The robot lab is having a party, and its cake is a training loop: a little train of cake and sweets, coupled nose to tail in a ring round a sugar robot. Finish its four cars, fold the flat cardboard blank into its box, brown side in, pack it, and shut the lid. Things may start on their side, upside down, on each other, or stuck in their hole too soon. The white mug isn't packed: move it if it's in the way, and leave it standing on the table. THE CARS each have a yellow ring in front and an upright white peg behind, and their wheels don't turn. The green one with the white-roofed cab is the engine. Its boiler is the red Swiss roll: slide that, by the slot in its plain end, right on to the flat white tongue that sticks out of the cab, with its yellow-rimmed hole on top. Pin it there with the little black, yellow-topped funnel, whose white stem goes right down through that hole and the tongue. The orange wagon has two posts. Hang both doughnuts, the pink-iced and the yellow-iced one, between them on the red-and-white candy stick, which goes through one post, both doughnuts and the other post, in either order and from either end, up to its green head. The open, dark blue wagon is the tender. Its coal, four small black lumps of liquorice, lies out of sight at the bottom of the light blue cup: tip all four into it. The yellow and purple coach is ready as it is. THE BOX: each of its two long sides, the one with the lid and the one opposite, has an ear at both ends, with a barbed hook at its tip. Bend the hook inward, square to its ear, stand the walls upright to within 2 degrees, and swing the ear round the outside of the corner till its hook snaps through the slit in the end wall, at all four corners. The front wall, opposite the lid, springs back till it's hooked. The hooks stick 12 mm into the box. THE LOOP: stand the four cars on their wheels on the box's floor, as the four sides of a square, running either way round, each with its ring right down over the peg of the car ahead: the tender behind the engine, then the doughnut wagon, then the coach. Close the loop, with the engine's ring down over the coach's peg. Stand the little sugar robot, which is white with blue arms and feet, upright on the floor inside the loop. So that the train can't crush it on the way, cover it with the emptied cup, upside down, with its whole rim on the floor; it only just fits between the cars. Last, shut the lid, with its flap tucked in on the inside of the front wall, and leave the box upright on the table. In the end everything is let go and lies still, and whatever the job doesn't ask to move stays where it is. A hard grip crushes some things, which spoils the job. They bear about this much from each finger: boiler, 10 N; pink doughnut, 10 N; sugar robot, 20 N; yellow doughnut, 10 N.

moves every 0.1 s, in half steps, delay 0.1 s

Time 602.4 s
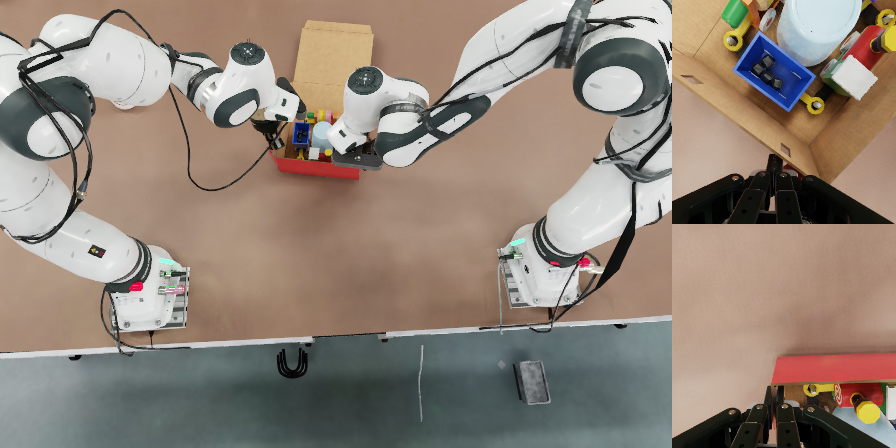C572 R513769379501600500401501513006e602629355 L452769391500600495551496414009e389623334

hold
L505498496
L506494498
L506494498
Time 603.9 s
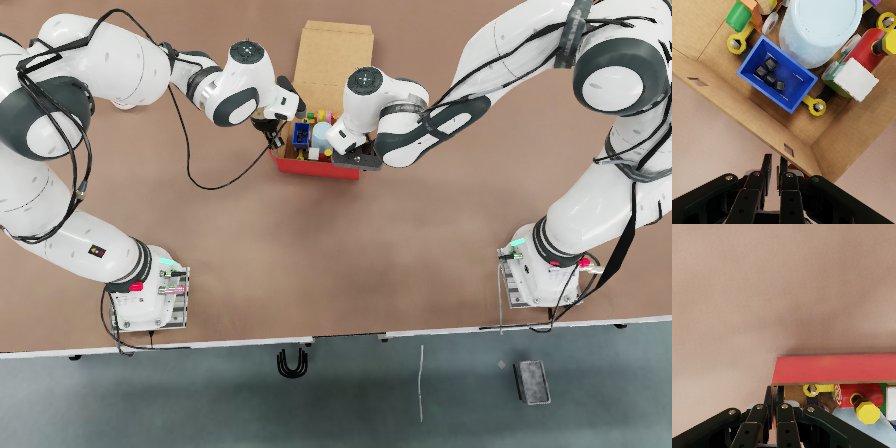C572 R513769378501600500401501513006e602629355 L452768392500600496551497414012e389622333

L495434494
L498446491
L500462490
L501472484497490500500
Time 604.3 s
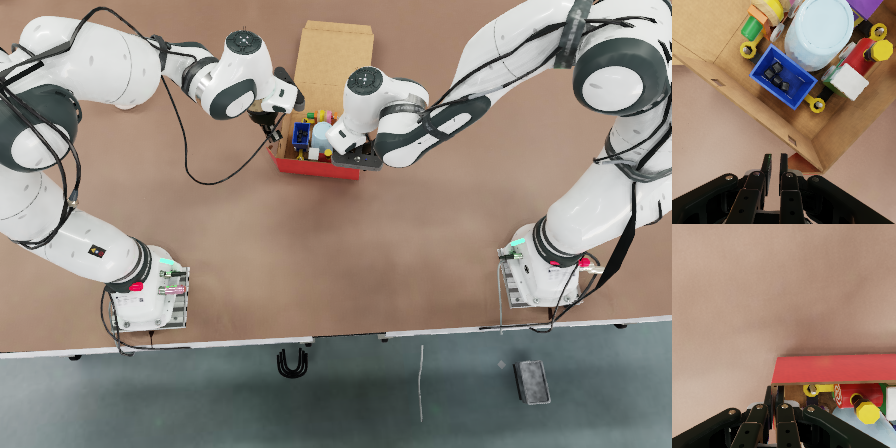C572 R513769378501600500401501513006e602629355 L451760393500600498551498414012e387620328

L502474480494480499500
L503476478496468501500
L502476476496462501500
L502478473497456500500
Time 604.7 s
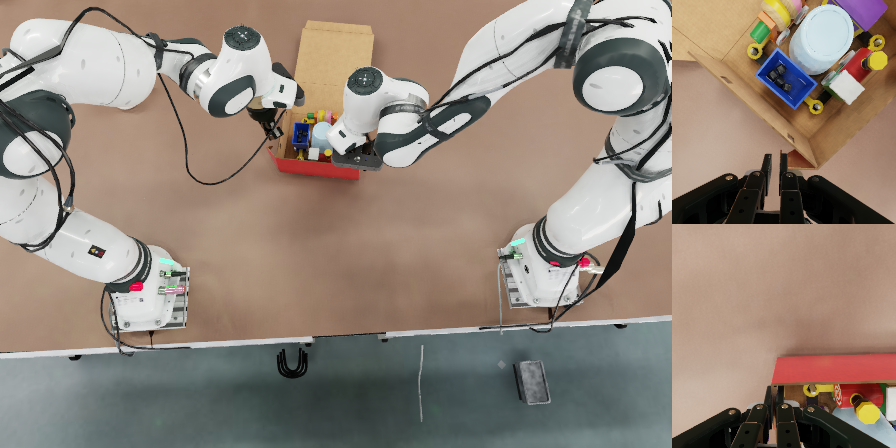C572 R513769378501600500401501513006e602629355 L452757392500600498559499419012e386619325

L501482472497450500500
L500488470497446500500
L497492470497444500500
L497496470498444501500
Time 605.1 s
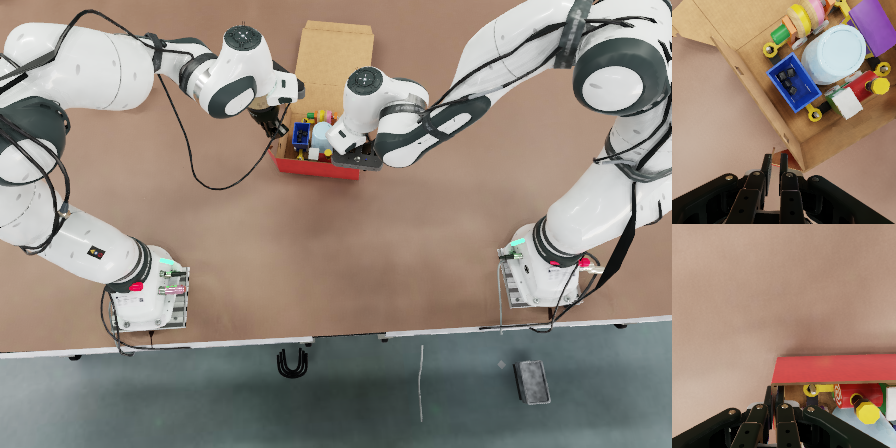C572 R513769378501600500401501513006e602629355 L453755391500600499574499433012e385618323

L495498471498444501500
L496504472500444500500
L495506474500446500500
L494510476502450499500
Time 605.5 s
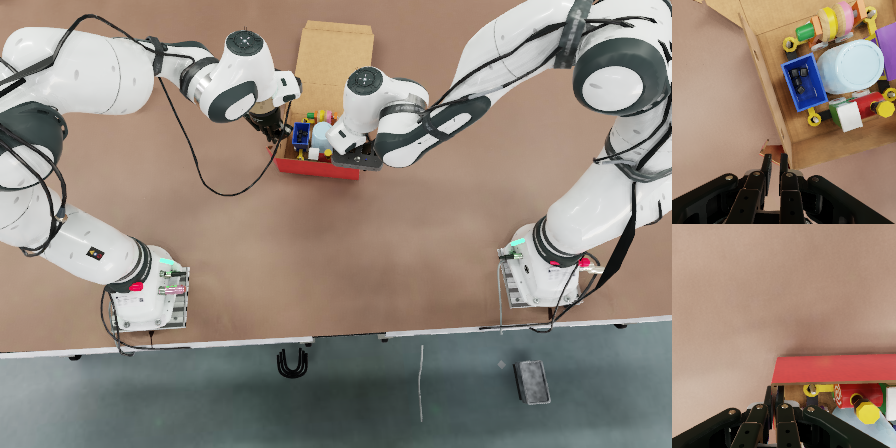C572 R513769378501600500401501513006e602629355 L454755388500600499591500459012e385618322

L494512479502454499500
L493516485502464499500
L492518486500472500500
L491520489500476500500
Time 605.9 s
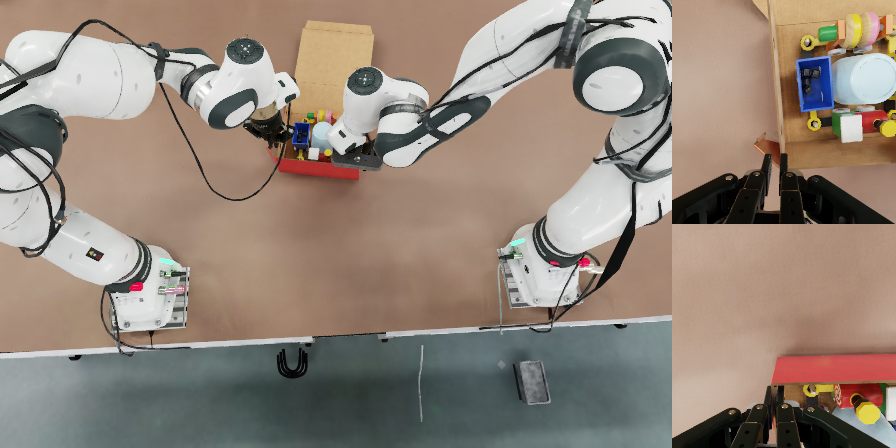C572 R513769378501600500401501513006e602629355 L455756386500600500598500479012e385618321

L494518492500480500500
L494516495500486500500
L495512496500492500500
L496512498
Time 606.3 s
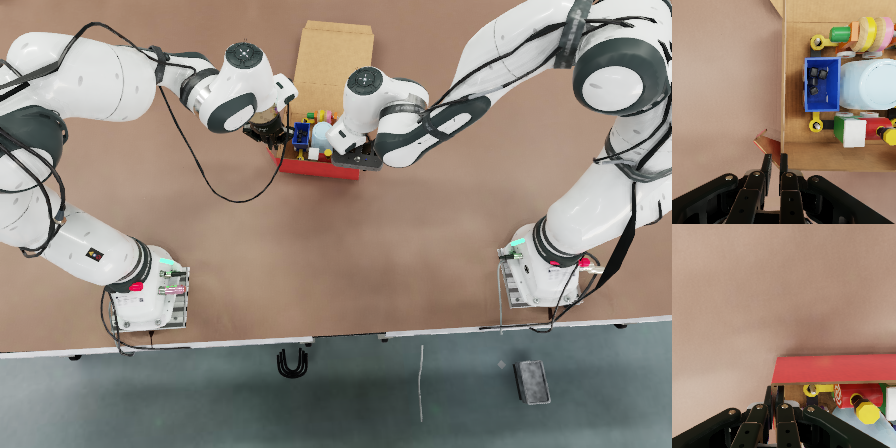C572 R512769378501600500401501513006e602629355 L454758385501600500599499487012e385618321

L496510498
L496510498
L496510498
L499508498
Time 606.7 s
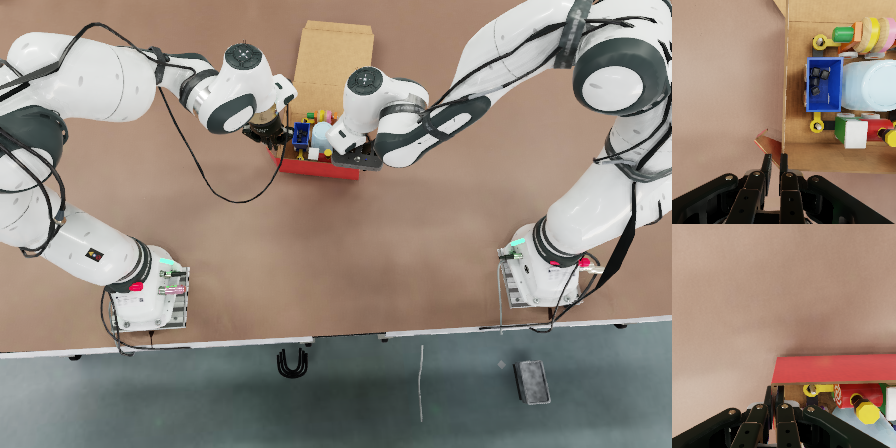C572 R512769378501600500401501513006e602629355 L454758384501600500599499488012e385618321

L500506500
hold
hold
hold
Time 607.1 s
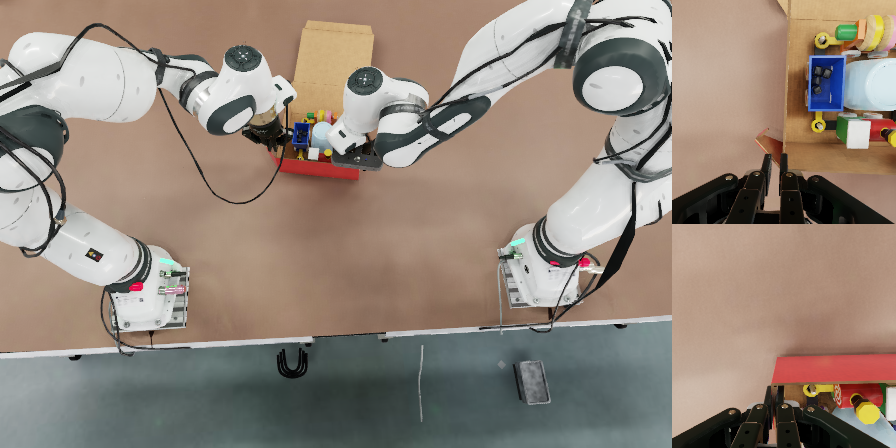C572 R512769378500600500401501513006e602629355 L453759384501600500599499489012e385618321

hold
hold
hold
L500500503500500500540
L497502502500502500540
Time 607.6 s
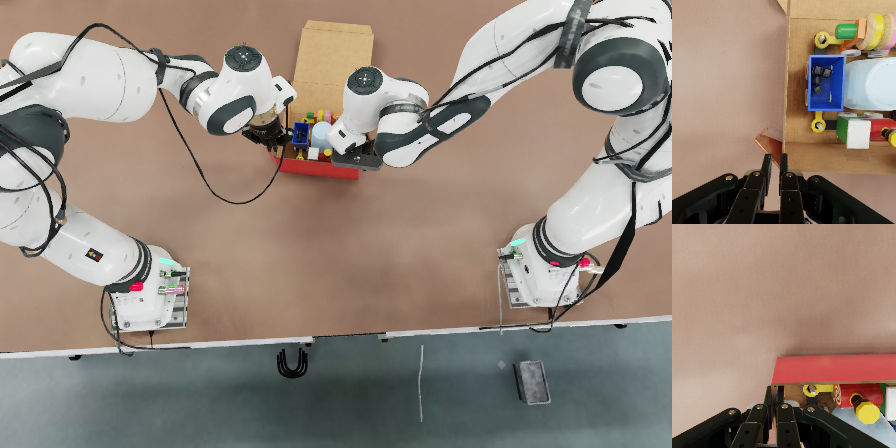C572 R512769379500600500401500513006e602629355 L453759384500600500599500489012e385618322

L498502501500502500540
L498502501500502500540
L500502500500502500529
L500502500500502500516
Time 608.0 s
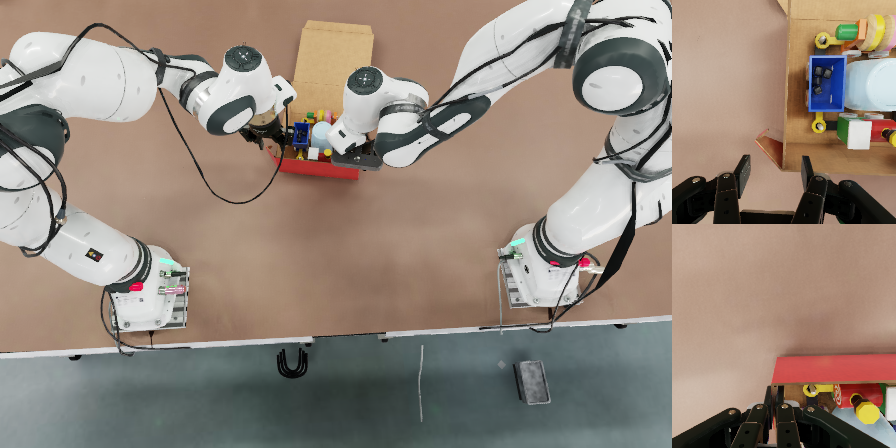C572 R512769379500600500401500513006e602629355 L453759384500600500599500488060e385618322

L500516500
L500528500
L500536500
L499538498
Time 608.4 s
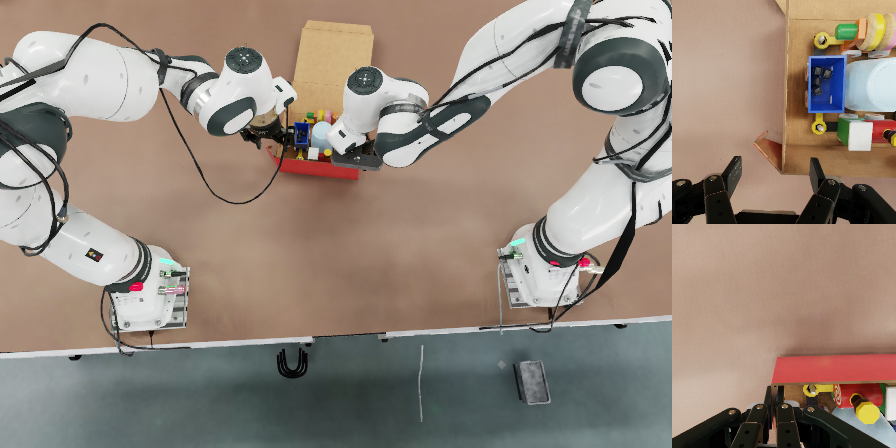C572 R512769379500600500401500513006e602629355 L453761385500600501599500487070e386619323

L498534497
L498526497
L498514497
L499512498
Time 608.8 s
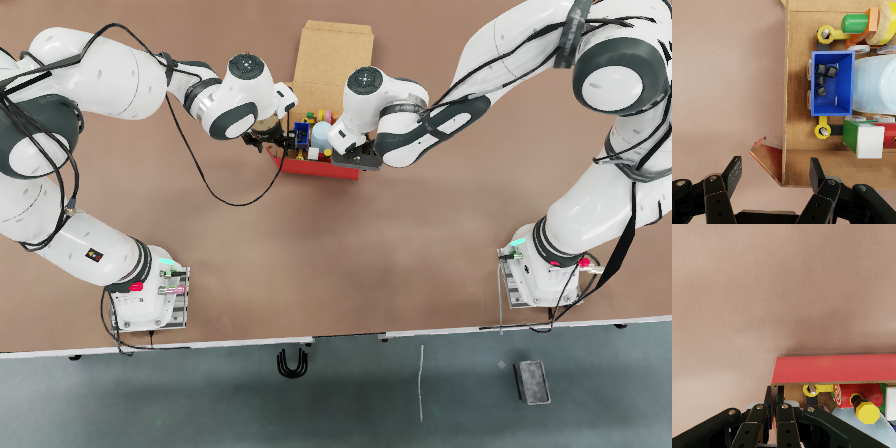C572 R512769379500600500401500513006e602629355 L453766385500600500599500487070e388620327

L499512498
L499516498
L499514496
L499510496
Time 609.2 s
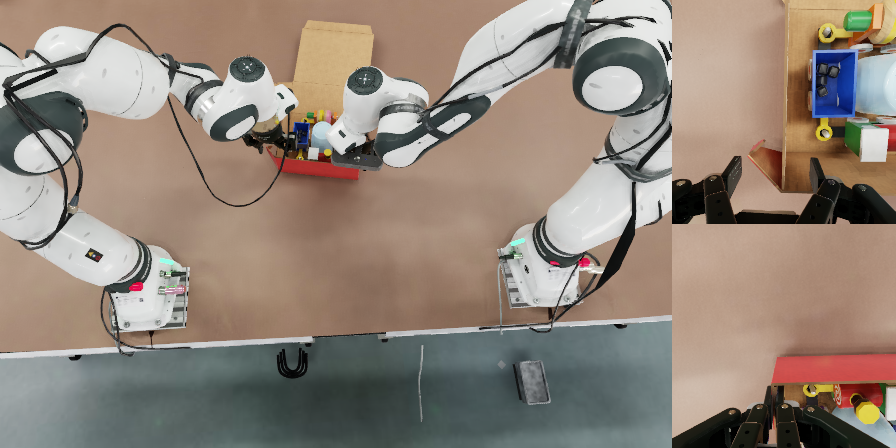C572 R512769379500600500401500513006e602629355 L453768385500600500599500487070e389621328

L498504497
hold
hold
hold
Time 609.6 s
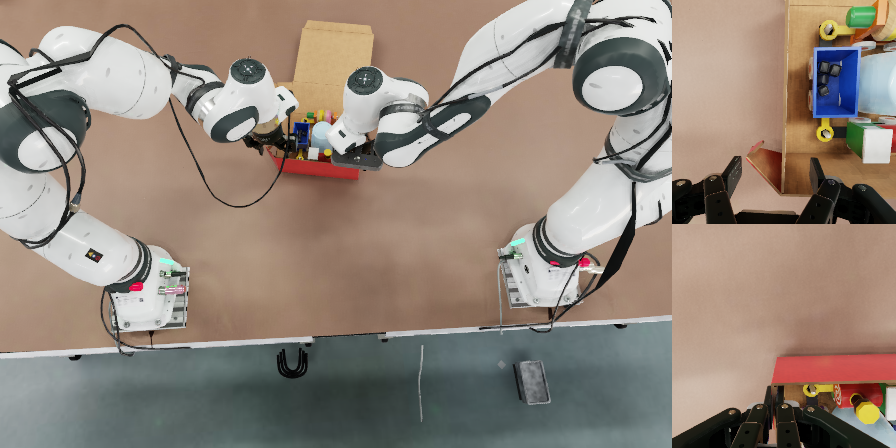C572 R512769379500600500401500513006e602629355 L453769385500600500599500487070e389621329

L504498499500498500460
L512498499500498500460
L517498499500500500460
L514498502500500500460
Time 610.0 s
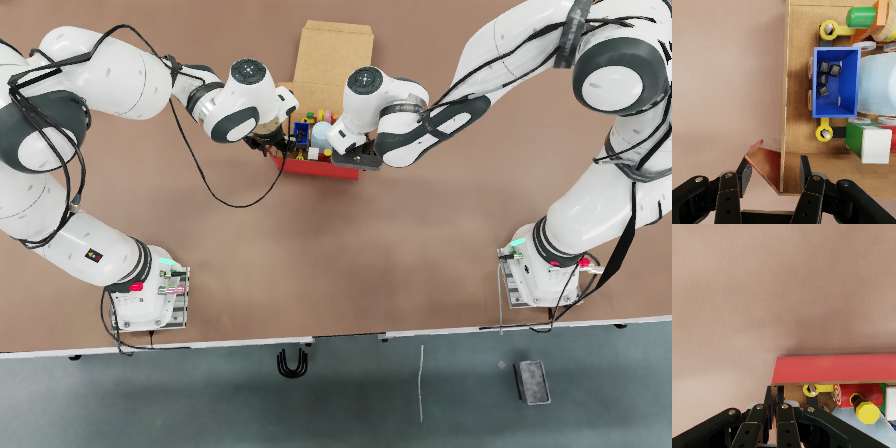C572 R512769379500600500401500513006e602629355 L454769384500600500599500488042e389621329

L512498506500500500466
L511498511500500500471
L513498513500500500485
R503502498 L507500512498500501495
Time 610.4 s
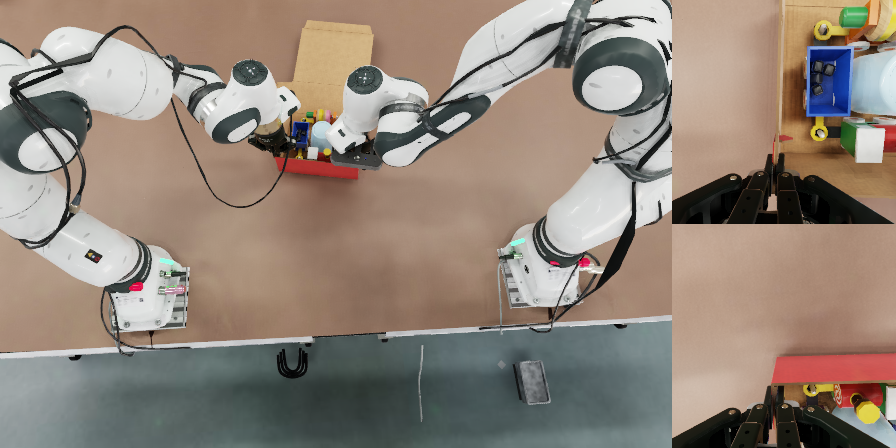C572 R512768379500600500401500513006e602629355 L455769384501600501599499488006e390621329

R502502496 L506500511498500501495
R502502496 L506500511498500501495
R502502496 L506500511
R502502496 L506500511
R502502496 L506500511
R502502496 L506500511
R501500494 L505498509
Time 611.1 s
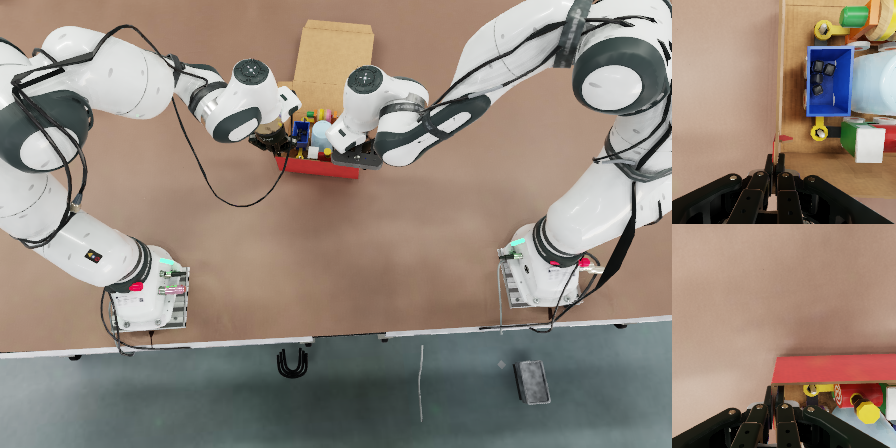C572 R512769379500600500401500513006e602629355 L455769385500600501599500488006e390622329

R501500494 L503498508
R499500493 L502498506
R499500493 L502498503
R499500493 L502498503
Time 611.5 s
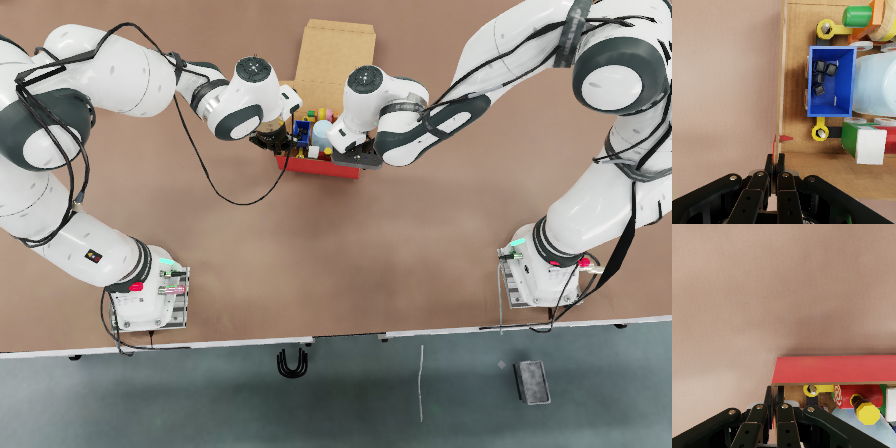C572 R512769379500600500401500513006e602629355 L455769386500600500599500488006e390622330

R499500493 L502498503
R499500493
R499500493
R499500493
R499500493
R501500494
R501500494
R501500494
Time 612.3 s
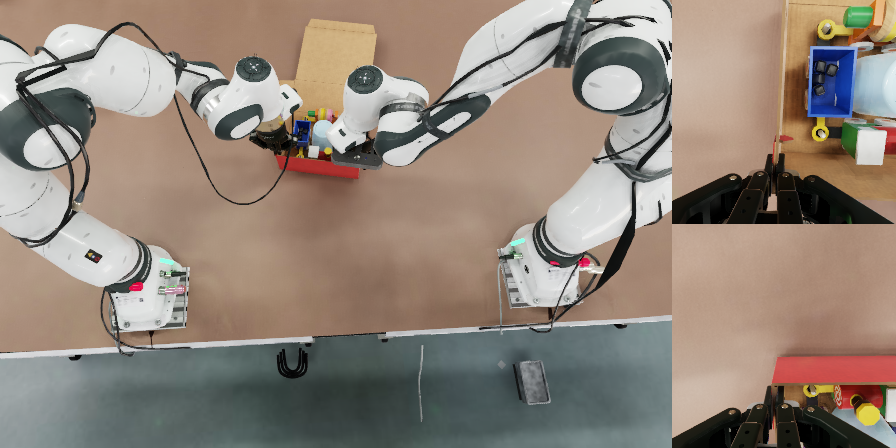C572 R512769379501600500401501513006e602629355 L455769386500600500599500488006e390622330

R501500494
R501500494500498500518
R501500494500498500518
R501500494500498500518
R500500500501500502507
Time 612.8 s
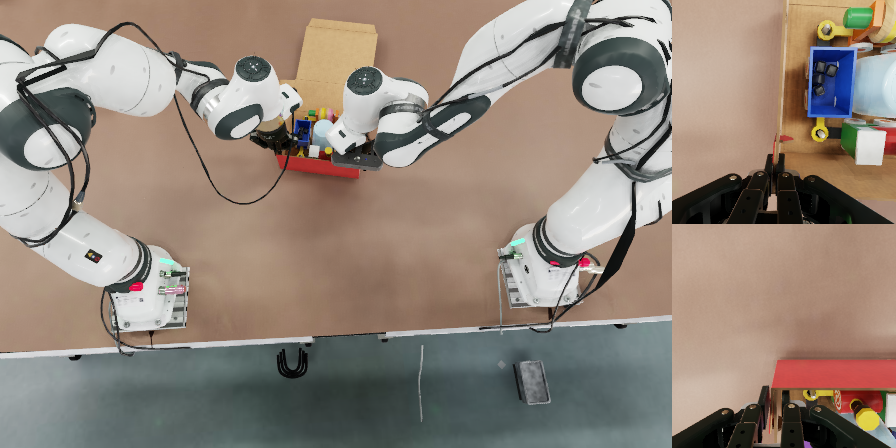C572 R512769378501600500401501512020e602629355 L456769386500600500599500488006e390622330

R502498509 L496500495
R500498510 L496500495
R500498510 L496500495
R500498510 L496500495
R500498510 L496500495
R500498510 L496500495
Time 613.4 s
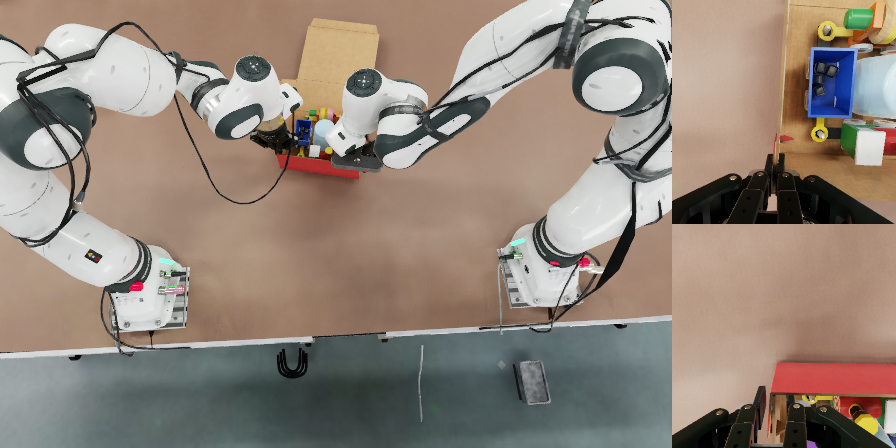C572 R512769377501600500401501511023e602629355 L456769387500600501599500488006e391622330

R501498507 L496500495
R501468504 L496500495
R501438502 L496500495
R503414500 L496500495
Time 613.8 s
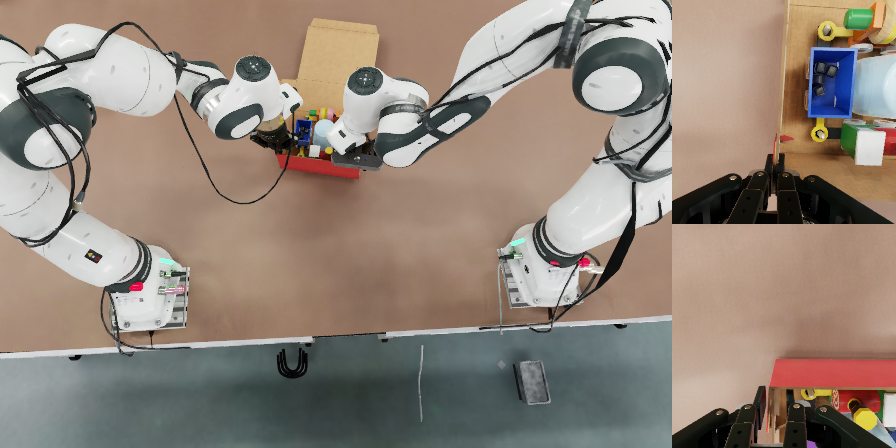C572 R512768379500600500401500513023e602629354 L456769387500600501599500488006e391622330

R511412501499508498500 L496500495
R520420502498514497500 L496500495
R528442506498522497500 L496500495
R532462505496528495500 L496500495
